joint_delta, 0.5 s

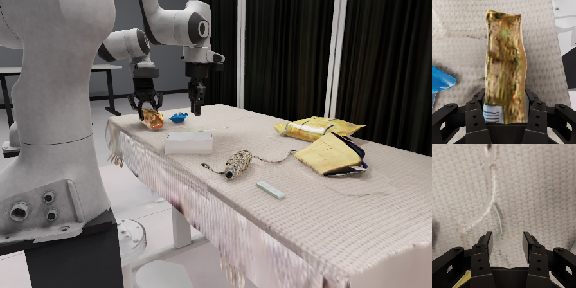R joints 36 24 7 -119 -1 142 6, 426 156 86, -3 3 -100, -14 -99 -3, 38. L joints 3 7 23 -156 -43 142 110, 314 354 37, -1 -42 -91, -100 0 1, 44. Camera 6 -824 287, 43 85 -29, 89 -45 0

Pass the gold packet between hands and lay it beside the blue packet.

R511560500529447532463499 L505516494504473504527516
